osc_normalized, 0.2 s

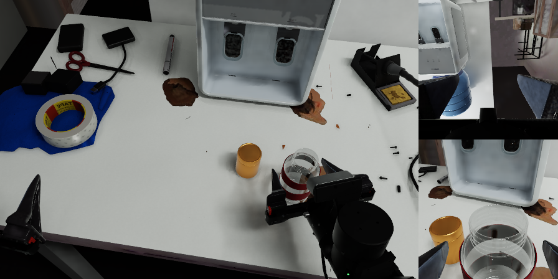R 397 -99 84, 89 39 -24, 40 -92 0, 88. L 244 303 200, 100 -3 0, 3 100 6, 88. Camera 70 -3 611, 56 11 -82, 19 -98 0

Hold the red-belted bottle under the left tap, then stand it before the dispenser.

[0.017, 0.008, -0.006, 0.004, 0.002, 0.001, -0.09, 0.000, 0.000, 0.000, 0.000, 0.000, 0.000, -1.00]
